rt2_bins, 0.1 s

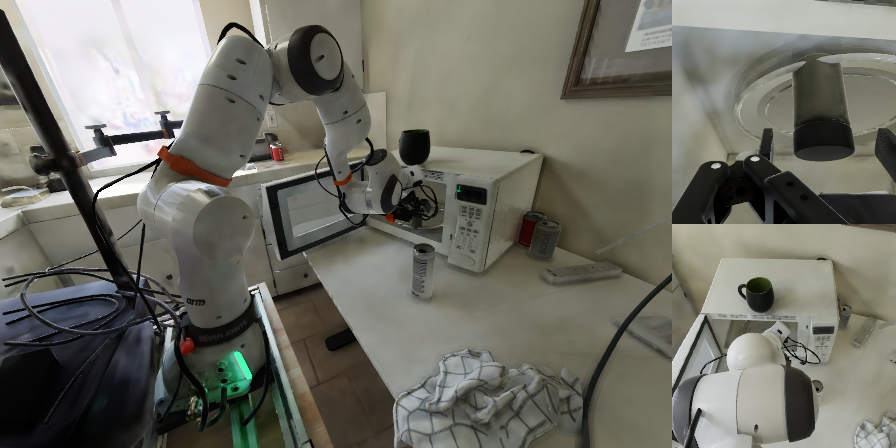R 685 237 137, 67 23 -71, -33 94 0, 74. Camera 52 -469 537, 36 83 -42, 90 -43 -9

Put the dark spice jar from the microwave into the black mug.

0 128 128 128 128 128 128 160
